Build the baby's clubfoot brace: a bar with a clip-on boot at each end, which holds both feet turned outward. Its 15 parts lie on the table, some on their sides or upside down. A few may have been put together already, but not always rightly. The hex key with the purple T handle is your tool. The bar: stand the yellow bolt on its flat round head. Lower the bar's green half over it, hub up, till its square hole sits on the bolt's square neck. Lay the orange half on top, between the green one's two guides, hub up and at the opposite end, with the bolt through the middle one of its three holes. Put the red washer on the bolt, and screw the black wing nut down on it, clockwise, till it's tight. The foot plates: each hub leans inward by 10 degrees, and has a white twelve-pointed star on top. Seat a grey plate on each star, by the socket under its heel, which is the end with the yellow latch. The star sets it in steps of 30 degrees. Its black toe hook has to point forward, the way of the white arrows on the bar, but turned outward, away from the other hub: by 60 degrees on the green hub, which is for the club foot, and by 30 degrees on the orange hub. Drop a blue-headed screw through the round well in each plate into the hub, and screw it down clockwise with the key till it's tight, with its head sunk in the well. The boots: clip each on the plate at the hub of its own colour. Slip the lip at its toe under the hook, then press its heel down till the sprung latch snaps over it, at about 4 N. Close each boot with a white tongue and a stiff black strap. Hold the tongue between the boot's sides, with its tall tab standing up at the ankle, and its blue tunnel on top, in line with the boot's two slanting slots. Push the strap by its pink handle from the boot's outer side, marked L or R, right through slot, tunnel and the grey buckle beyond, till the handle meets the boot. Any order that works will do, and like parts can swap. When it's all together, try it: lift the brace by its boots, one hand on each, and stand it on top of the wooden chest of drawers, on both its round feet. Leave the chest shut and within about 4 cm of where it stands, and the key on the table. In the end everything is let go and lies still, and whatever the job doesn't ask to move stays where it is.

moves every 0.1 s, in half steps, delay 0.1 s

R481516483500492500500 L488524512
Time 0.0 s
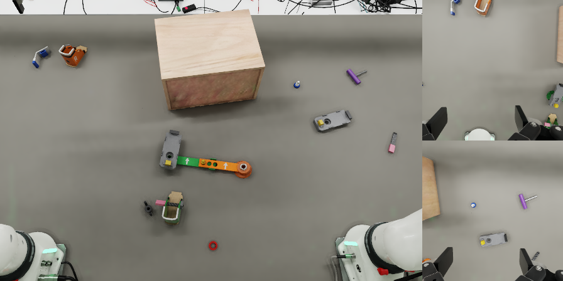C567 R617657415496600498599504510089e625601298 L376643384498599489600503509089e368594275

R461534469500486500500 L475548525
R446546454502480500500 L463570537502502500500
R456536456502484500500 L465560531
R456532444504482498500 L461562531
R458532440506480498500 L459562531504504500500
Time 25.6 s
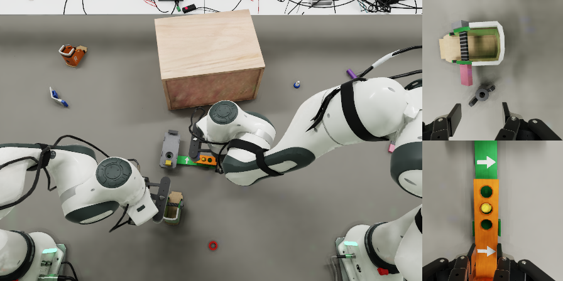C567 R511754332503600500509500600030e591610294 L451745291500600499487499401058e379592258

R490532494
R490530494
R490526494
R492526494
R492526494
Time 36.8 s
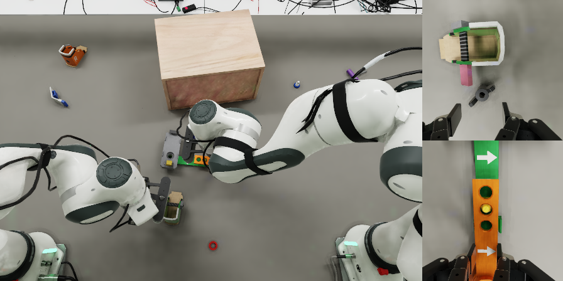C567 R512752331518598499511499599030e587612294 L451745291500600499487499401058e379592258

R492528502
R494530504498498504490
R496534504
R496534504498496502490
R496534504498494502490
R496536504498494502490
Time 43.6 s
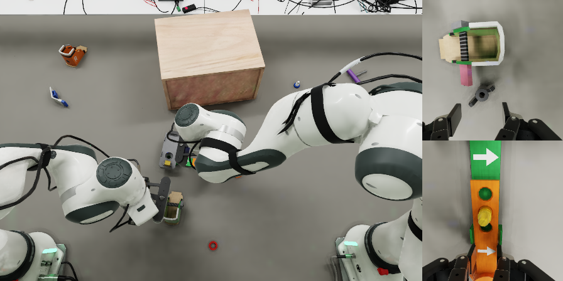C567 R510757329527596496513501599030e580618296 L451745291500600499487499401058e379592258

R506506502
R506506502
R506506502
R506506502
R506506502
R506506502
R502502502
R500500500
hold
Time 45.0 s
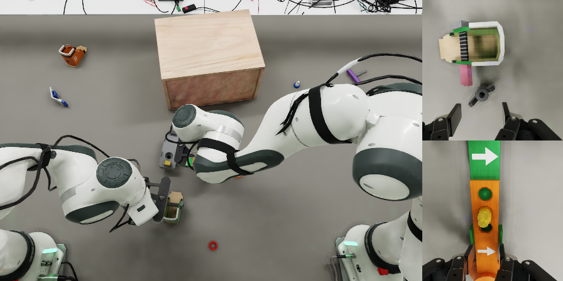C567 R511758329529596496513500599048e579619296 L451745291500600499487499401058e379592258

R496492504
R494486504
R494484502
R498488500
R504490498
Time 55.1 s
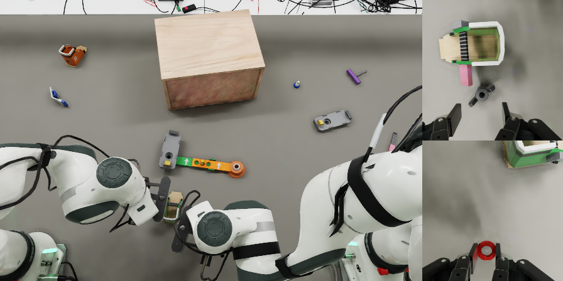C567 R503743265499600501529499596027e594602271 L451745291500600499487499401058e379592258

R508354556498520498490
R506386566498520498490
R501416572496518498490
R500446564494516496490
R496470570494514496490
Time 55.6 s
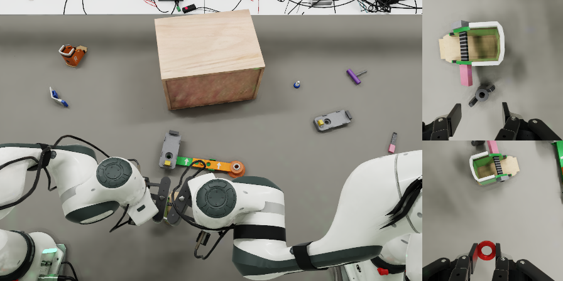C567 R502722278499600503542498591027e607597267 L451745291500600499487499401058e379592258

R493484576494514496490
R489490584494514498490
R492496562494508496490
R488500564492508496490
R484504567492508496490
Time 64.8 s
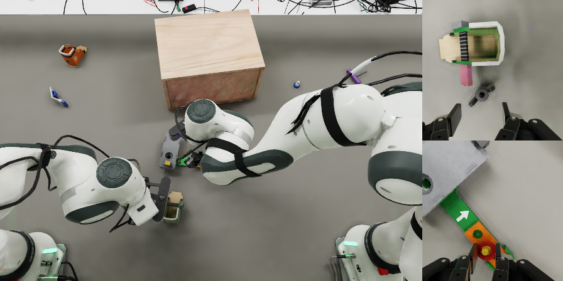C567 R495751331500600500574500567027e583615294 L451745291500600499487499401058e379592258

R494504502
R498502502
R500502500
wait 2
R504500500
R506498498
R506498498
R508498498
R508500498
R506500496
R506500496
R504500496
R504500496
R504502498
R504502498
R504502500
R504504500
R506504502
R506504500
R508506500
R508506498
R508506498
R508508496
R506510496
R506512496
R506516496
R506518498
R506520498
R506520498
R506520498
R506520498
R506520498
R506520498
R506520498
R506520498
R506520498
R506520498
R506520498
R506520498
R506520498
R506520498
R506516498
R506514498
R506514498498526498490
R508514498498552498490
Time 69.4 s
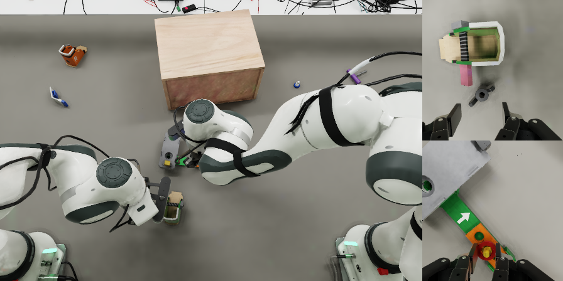C567 R495752332500600500576500565027e583615293 L451745291500600499487499401058e379592258

R508514498498572500490
R508514496498580500490
R506514494496584500490
R506514492496586502490
R506514492496586502490
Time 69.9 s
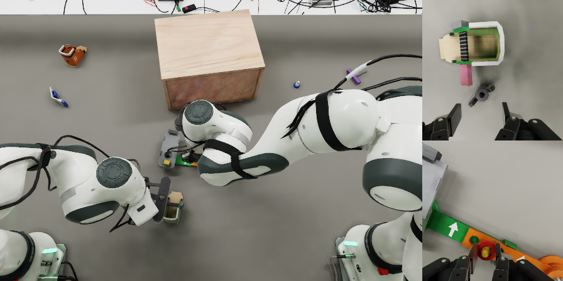C567 R495752332501600502598499520027e581615291 L451745291500600499487499401058e379592258

R506514492496586502490
R506514492496586502490
R506514492496586504490
R506512492496560504490
R506512492496534502490
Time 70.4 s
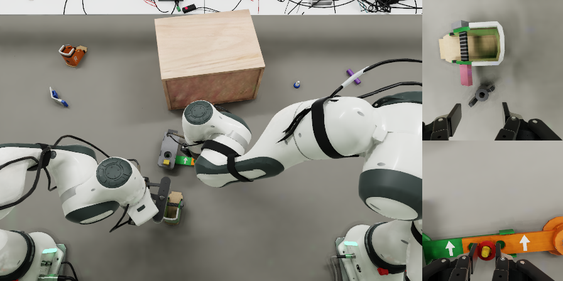C567 R495753332501600502595500468027e579615288 L451745291500600499487499401058e379592258

R508510494494516502490
R508502492494510502490
R504496492494506504490
R502490492496504504490
R502490492
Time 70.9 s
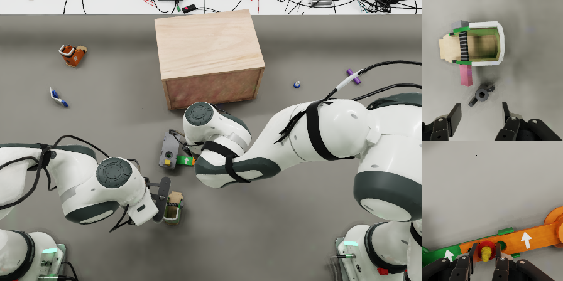C567 R495755332501600501592499461027e578616288 L451745291500600499487499401058e379592258

R502490492
R502490494
R504490494
R504490494
R504492494
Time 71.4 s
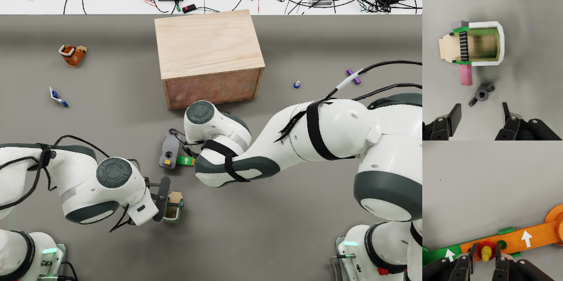C567 R495755332500600500592500460027e578616288 L451745291500600499487499401058e379592258

R504494496
R504496496
hold
hold
hold
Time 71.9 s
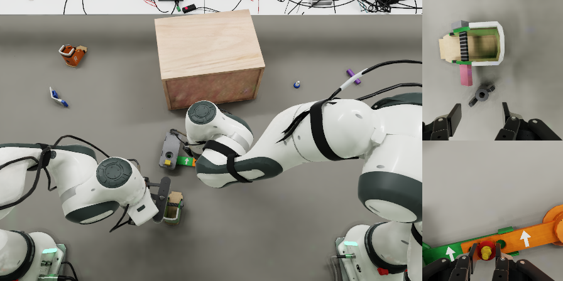C567 R496754331500600500592500461027e579615287 L451745291500600499487499401058e380593258

hold
R500504502 L502508502
R500508502 L506516502500504500500
R500508502500522500490 L508530504
R500508502500540500490 L512542504
R500508504500538498490 L512544504
R500508504500536498490 L512550504
R500508504500534498490 L510552506
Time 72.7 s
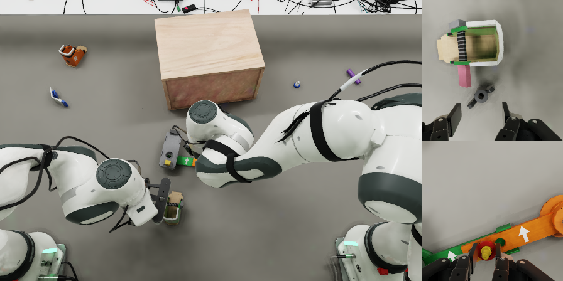C567 R496754331499600499585500447027e579615287 L451747290500600499485499401058e381593259

R500508504500534498490 L510552508
R500508504502532498490 L510550508
R500508504502528498490 L512544508
R500508504502532498490 L512542506
R500510504502540498490 L514540506
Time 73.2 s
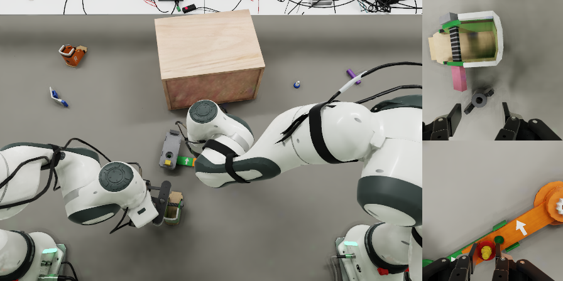C567 R496754331499600499574500433027e579615286 L450752290500600499484499401058e385594263

R500510504502544498490 L514540508
R500510504502532498490 L516536509
R500510504502520498490 L516532507
R500510504500512498490 L516528507
R500510504500508498490 L518524507
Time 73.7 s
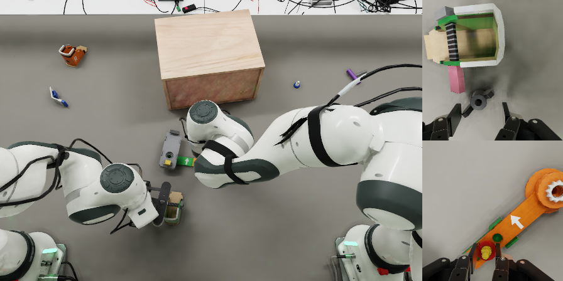C567 R496754331499600499562500422027e578615285 L450754290500600499484499401058e388595265

R500510504502506498490 L518522507
R500510504502506498490 L518522507
R500510504 L512522504
R500510504 L506522502
R498508504 L500516502
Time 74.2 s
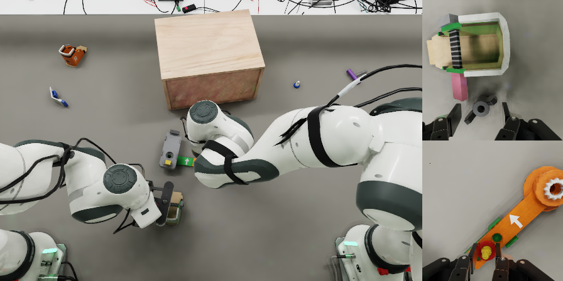C567 R496754331499600499560500420027e578615284 L452756291500600500485500401058e390596267

R498508504 L498508500
R498504506
R498504504 L498494498
R498504504 L498492498
R498504504 L498492498
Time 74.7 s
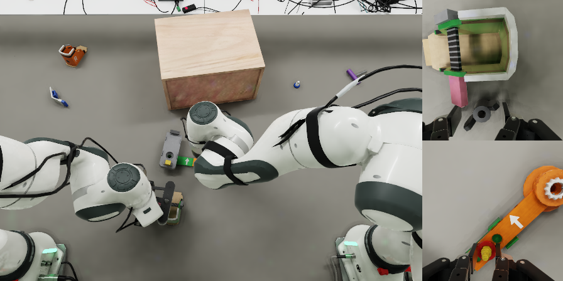C567 R496755331499600499560500420027e578615284 L452758291499600499485499401058e392597269

R498502506 L498492498
R496498506 L498492498
R496498504 L498492498
R496498504 L498492500
R498498504 L496492500
L496494500
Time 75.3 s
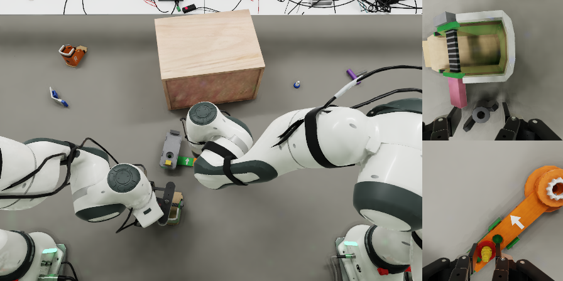C567 R496755331500600500560500420027e577616285 L453757291500600499485499401058e392597268

L494496500
L492498498
L492500498
L494500498
hold
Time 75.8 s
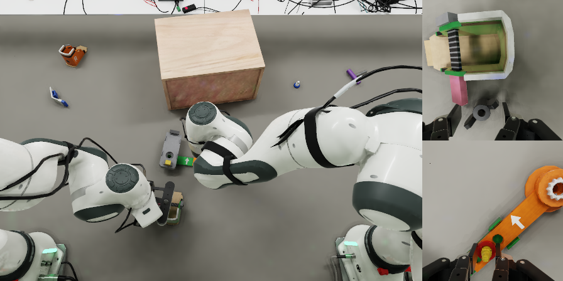C567 R496755332500600500560500420027e577616285 L452757291500600499485499401058e391596268

hold
hold
hold
R500498500500500500514 L500500500500500500460
R500498500500500500509 L500500500500500500460
R500498500500500500509 L500500500500500500460
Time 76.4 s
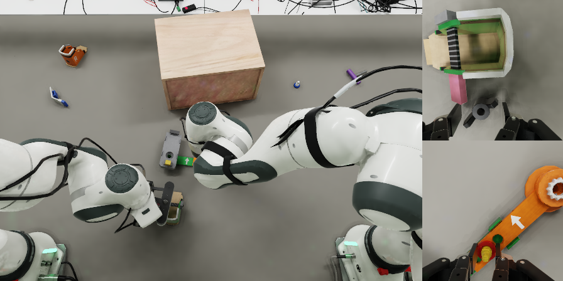C567 R496755332500600500560500420033e577616285 L452757291500600499485499401043e391596268

L500500500500500500460
L500500500500500500473
R504500496 L500500500500500500477
R504502496 L500500500500500500477
R502500498 L500500500500500500477
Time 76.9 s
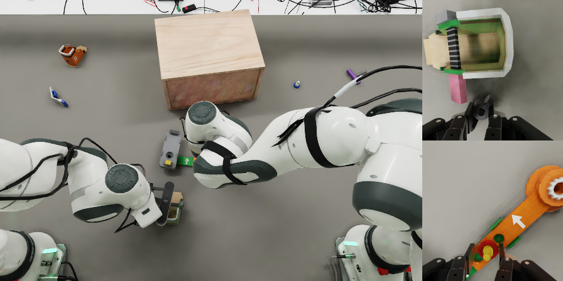C567 R495755332500600500560500420036e578615284 L452757291500600499485499401024e390596267

R502500498
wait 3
R504470498 L500480500
R506438496 L502458500500502500490
R526430495494506510530 L504438496
R548428492489510522530 L506424492
R579446487483516531528 L515418475500496498490
R599466479481516539516 L520418457500490498490
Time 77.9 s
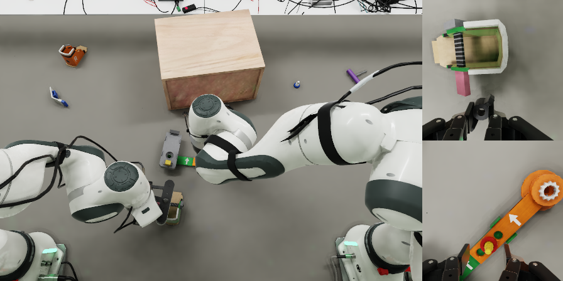C567 R498747333494600497556501417062e583611284 L452748291498600500486500401024e384594261

R587478479485512533500 L520438455498490496490
R583484479487512532500 L526446439498484496490
R571482478489512532500 L529450429496478496490
R569484480489512534500 L533448417496474498490
R554484488493508524500 L530460433496480496490
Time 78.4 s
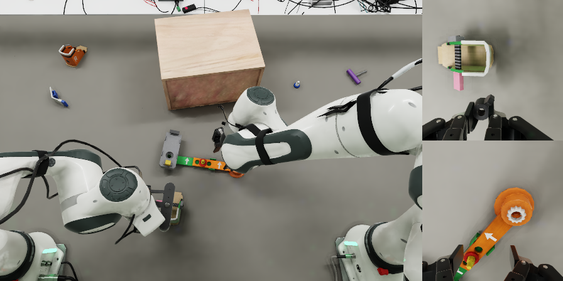C567 R512747330473595486547501412066e595604285 L455737282498600502496501400024e374592251

R558486490493510524500 L538454433496480496490
R560488490491512528500 L544450432494476496490
R564492488489512530500 L549446426494472496490
R566504490489512528500 L566444432494468496490
R560512490489510526500 L578444443494462496490
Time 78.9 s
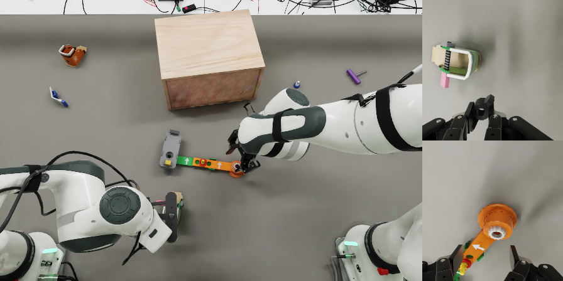C567 R523748329458589481540500408066e601602286 L460729272498600503513503401024e369592246

R536518489493506518500 L591456475492462496490
R514524489498504510500 L598468503490462496490
R498522488500502506500 L589486521490470498490
R488530488 L589506541490472500490
R490536494 L590520553492474502490
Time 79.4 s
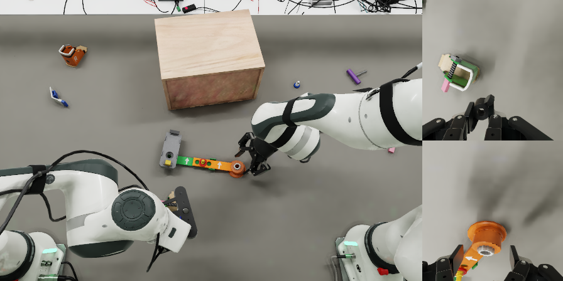C567 R527752327452585478538498408066e602602289 L471720273501600503536503407024e372592247

R490540502 L592528561492474502490
R492532508 L590536567490472502490
R492522512 L585542573490472502490
R494514512506502502500 L579544577492472502490
R496508512506502502500 L569550582492472502490
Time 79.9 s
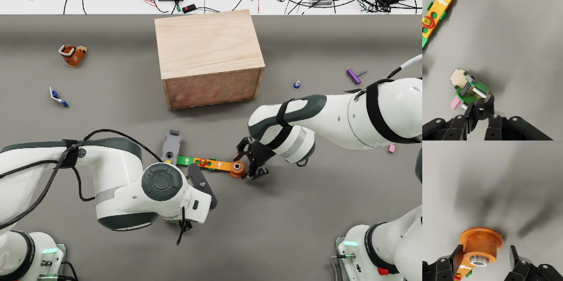C567 R526756326452584477539497408066e599604291 L481723286500600503553502415024e383593257

R498506510506502502500 L561554584492472500490
R498506510506502502500 L555560586494474500490
R498506508 L546550564494482500490
R500504506 L548554566496482498490
R500504504 L548556570496480498490
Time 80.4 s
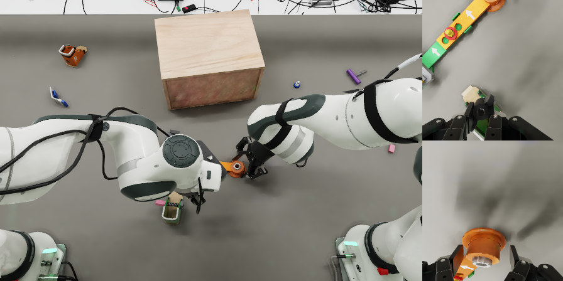C567 R526756327451584479538500407066e599605291 L486728300499600501566502425024e392597267

L549560582498476498490
L544554568496482498490
L546560572496480496490
L545564576496478496490
L545566584498476498490
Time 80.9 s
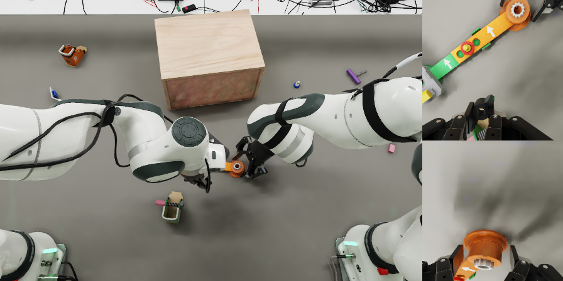C567 R526757327450584480538500407066e598605292 L489733313499600501576501435024e397600275

L542562572498482498490
R500498500500500500460 L542560564498484498490
R500498500500500500460 L540558555498486498490
R500498500500500500460 L536554551498488498490
R500498500500500500460 L534552547498490498490
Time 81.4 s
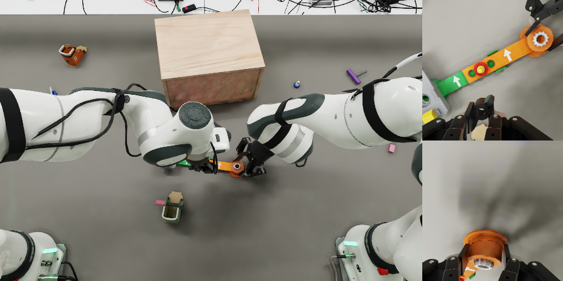C567 R525757327450584480538500407047e598605292 L492738323499600500584501445023e401605282

R502498500500500500460 L531548541500492498490
R502498498500500500460 L529546535500494498490
R502498498500500500460 L527546531500494498490
L525544529
L525546529500496500490
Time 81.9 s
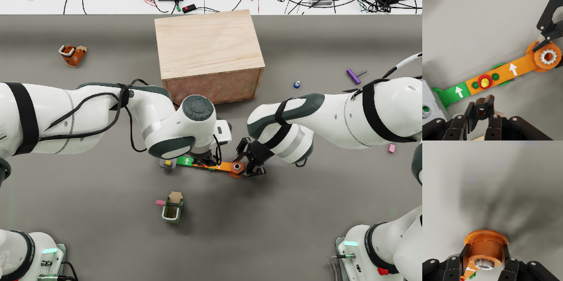C567 R525757327450584480538500407047e598605292 L493740328500600500586500450023e404607285

L525546529500496500490
L523544525
L521542519
L519540515
L518538513
